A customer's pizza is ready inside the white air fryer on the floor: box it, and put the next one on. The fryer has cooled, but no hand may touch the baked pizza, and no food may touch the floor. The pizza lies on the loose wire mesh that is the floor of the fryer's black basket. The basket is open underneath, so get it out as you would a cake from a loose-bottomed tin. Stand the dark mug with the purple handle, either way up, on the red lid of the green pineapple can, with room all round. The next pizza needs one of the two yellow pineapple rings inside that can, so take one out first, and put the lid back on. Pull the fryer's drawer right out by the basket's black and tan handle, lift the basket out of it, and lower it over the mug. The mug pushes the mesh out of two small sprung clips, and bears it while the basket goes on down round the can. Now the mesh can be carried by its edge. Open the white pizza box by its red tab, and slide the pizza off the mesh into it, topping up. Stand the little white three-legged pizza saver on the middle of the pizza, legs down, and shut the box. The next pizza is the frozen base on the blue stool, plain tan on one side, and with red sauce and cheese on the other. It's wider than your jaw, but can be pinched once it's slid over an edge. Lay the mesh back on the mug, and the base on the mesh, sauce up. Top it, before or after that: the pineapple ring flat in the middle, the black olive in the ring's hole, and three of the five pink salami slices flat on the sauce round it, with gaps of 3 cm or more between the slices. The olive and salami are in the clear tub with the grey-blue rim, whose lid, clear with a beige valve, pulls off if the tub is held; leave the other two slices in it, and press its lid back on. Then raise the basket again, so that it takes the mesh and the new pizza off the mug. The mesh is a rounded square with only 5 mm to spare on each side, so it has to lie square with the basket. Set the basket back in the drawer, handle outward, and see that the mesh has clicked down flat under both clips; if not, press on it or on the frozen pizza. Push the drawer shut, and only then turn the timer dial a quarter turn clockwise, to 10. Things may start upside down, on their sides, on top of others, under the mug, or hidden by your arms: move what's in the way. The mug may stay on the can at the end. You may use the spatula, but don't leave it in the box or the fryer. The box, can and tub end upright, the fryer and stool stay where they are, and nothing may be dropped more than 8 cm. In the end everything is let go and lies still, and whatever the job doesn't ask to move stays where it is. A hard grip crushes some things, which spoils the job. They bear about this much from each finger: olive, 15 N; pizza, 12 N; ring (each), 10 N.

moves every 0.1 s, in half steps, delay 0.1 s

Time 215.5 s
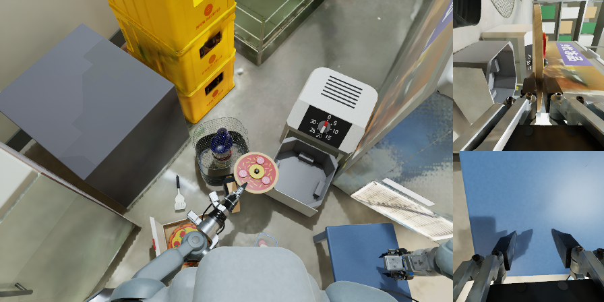C568 R627785264482598501492497600050e632639212 L513787340560511579504401510008e403748222

L453510555497480503500
L455512554497482503500
L452508559499482502500
L452508557497482503500
L454510557497482505500
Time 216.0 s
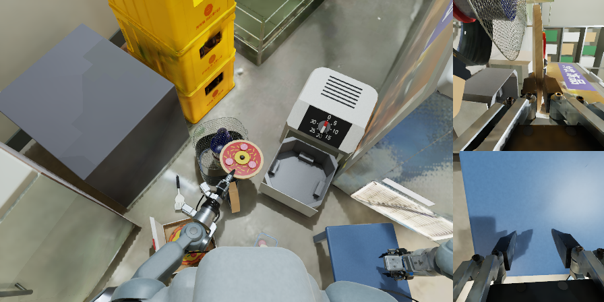C568 R627785264482598501492497600050e632639212 L501790354546515588504401514008e407751222

L454508557499482504500
L455508554497482503500
L470506535498488501500e521512502
L477502529501490502500e521512500
L473510530499490502500
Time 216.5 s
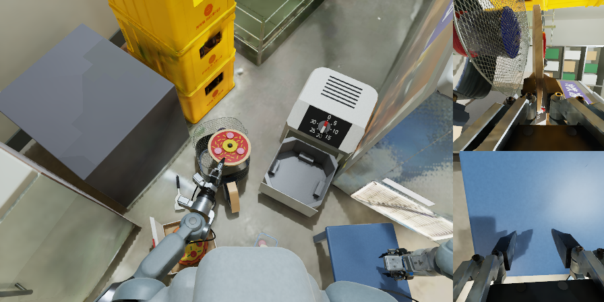C568 R627785264482598501492497600050e632639212 L491791365533517593504401517008e411754225

L471508531497490503500
L478504525499492502500
L486504518500494500500
L486510516
L487510514498496501500
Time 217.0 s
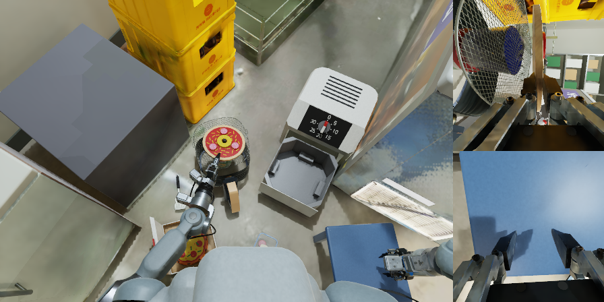C568 R627785264482598501492497600050e632639212 L486793371527519594504402518008e413755227

L489508513499496502500
L496510507
L497514503
L499518502
L501512502
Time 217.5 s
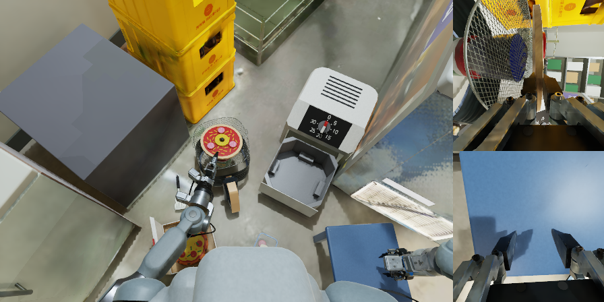C568 R627785264482598501492497600050e632639212 L484796373525519595504402519008e414756228

L502506499
hold
hold
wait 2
L502500501498500501514
L502498501496500501514
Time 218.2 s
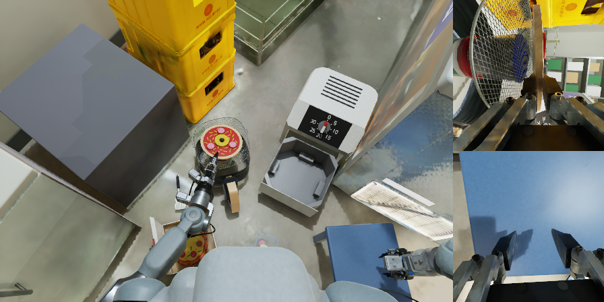C568 R627785264482598501492497600050e632639212 L484797373525520595504402519009e415756228

L501492502496500501511
L501492502496500501500
L499498502488500503511
L499502502481500505510
L499498504481500505507
